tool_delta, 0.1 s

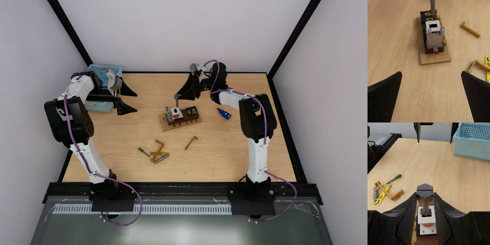R -17 639 520, -97 -1 -24, -24 8 97, 24. L -228 656 493, 96 24 13, 14 -2 -99, 89. Camera 849, 0 86 50, 100 0 0

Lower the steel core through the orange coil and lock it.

R485498511507500493486 L500500500500500500500
